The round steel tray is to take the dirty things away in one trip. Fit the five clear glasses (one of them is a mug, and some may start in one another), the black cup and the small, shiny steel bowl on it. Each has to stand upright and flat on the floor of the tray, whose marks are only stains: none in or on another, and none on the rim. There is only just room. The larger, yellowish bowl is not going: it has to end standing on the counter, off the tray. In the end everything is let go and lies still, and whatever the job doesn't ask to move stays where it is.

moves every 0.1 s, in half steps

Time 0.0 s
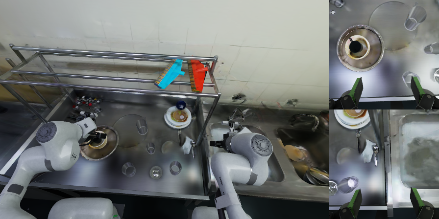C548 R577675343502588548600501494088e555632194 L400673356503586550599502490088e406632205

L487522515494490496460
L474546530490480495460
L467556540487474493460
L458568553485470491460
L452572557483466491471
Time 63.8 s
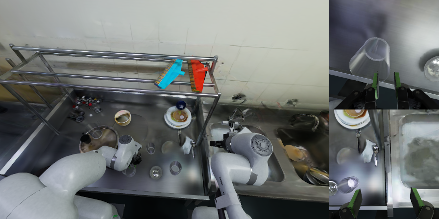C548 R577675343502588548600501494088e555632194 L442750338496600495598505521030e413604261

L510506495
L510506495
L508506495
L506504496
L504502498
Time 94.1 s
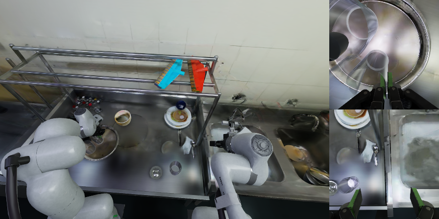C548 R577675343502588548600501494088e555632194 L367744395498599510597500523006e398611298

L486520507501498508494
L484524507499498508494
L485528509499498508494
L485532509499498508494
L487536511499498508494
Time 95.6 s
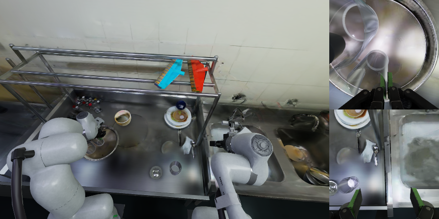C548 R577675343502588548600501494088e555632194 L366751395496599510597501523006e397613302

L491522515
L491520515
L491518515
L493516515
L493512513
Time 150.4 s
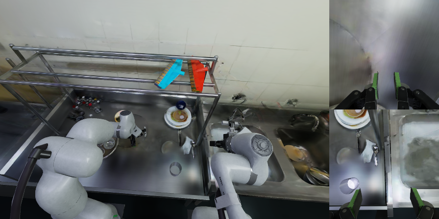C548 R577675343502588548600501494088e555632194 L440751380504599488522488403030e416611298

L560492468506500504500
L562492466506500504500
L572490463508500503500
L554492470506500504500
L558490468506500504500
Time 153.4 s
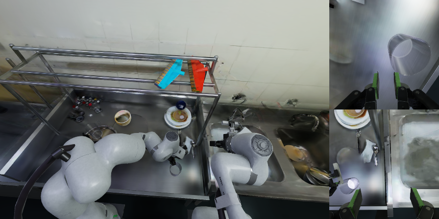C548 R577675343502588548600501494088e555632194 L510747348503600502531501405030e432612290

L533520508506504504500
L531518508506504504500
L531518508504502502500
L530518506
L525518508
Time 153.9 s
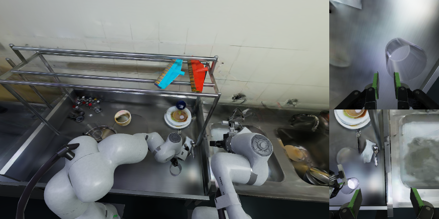C548 R577675343502588548600501494088e555632194 L514748346503600502531501405030e434612291

L521516511504504502500
L517516513504504504500
L513514513504504504500
L513514513504504504500
L511514513504504504500
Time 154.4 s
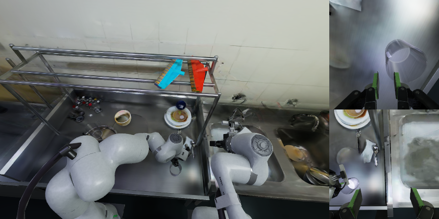C548 R577675343502588548600501494088e555632194 L515749347502600503530502405030e435613292

L511512509
L509510507
L504506506
L500500504
L496498502
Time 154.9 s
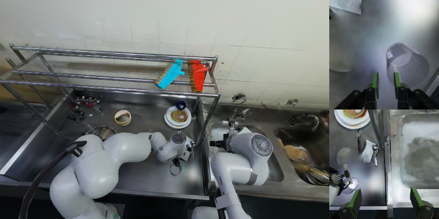C548 R577675343502588548600501494088e555632194 L516751348501600504529503404030e437615294

L494496500
L496496498
L496496498
L496496498
L496496498
L496496498
L496496498
L496496498
L496496498
L496496498
L496496498
L496498496
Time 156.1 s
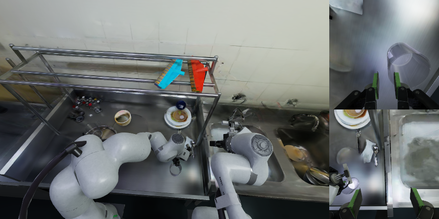C548 R577675343502588548600501494088e555632194 L516750348502600504529504404030e437614294

L496498496
L496500496
L498500498
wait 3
L500530496
L500560494
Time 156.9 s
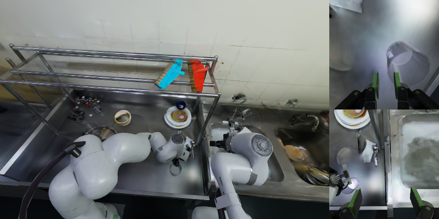C548 R577675343502588548600501494088e555632194 L515751348501600505529504404030e437614294

L502568494
L508570497
L514564503
L515548507
L517536509
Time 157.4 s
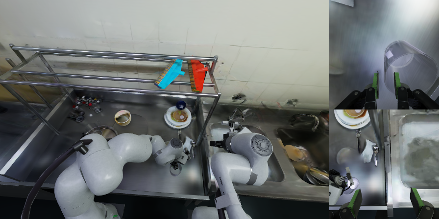C548 R577675343502588548600501494088e555632194 L514759346500600504529504404030e439617296

L517524509
L517518511
L517516511
L517516511
L517516511500498498470
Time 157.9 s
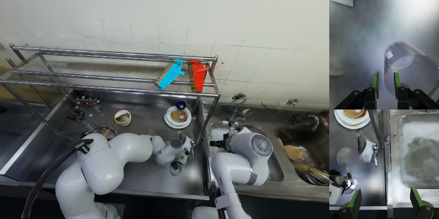C548 R577675343502588548600501494088e555632194 L514760346501600504529504404030e440617297

L517514509500498498470
L513512507500498498471
L508508505500500498488
L502508500
L498508500
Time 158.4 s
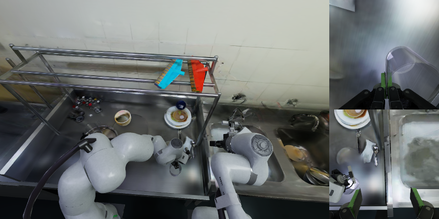C548 R577675343502588548600501494088e555632194 L516761347502600505529504405004e441618298

L498508500
L498508500
L498508500
L498508500
L498508500
L500476496
L499444492
L472440506
L443438518
L416442528
L417450522
L407454520
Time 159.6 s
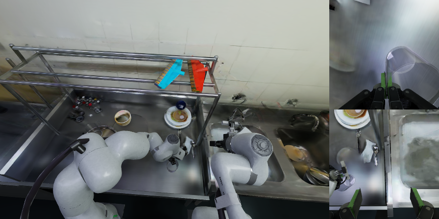C548 R577675343502588548600501494088e555632194 L509757354501600506529506405004e437616297

L405456517
L401454519
L417456512
L417456512
L415456514
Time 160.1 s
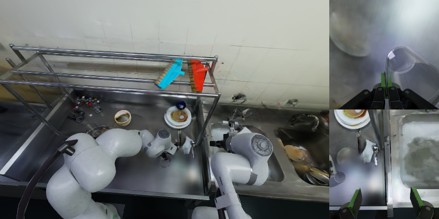C548 R577675343502588548600501494088e555632194 L496755361500600506529505405004e431613296

L407456519
L421458512
L417458514
L417458514
L409458518
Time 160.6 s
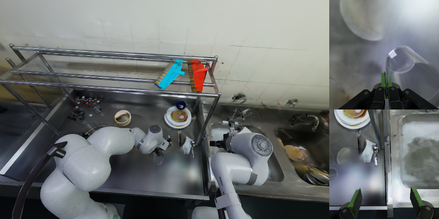C548 R577675343502588548600501494087e555632194 L482753367500600505529505405004e427612295

L425460511
L421460512
L421460512
L413458516
L426460507
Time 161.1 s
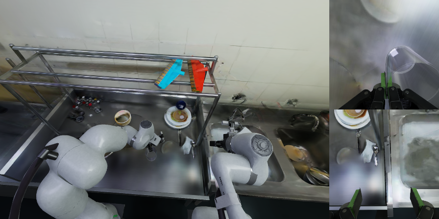C548 R577675343502588548600501494087e555632194 L470751374500600505529505405004e423611295

L422460509
L422460509
L415458512
L428460505
L426460507
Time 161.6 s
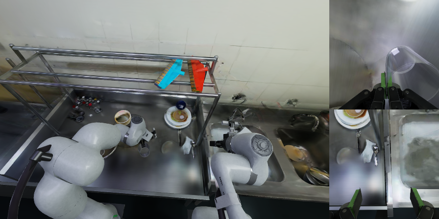C548 R577675343502588548600501494087e555632194 L454750382500600506529506405004e419610295

L426458509
L419458514496500494496
L434458509496500494496
L435458513498500494496
L435456517498500494496
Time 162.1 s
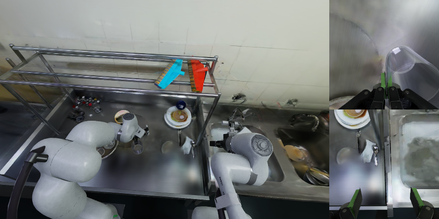C548 R577675343502588548600501494087e555632194 L440748387499600506530506405004e416610295

L427456521496502494496
L441458514496502494496
L437460518496502494496
L437462520497500492496
L430464525497500492496
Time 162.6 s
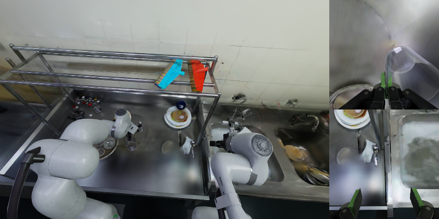C548 R577675343502588548600501494087e555632194 L427745393498600506530506405004e413610296

L443468520495500492496
L441470522495502492496
L440472528495502492496
L432472535495502492496
L446476528495502492496
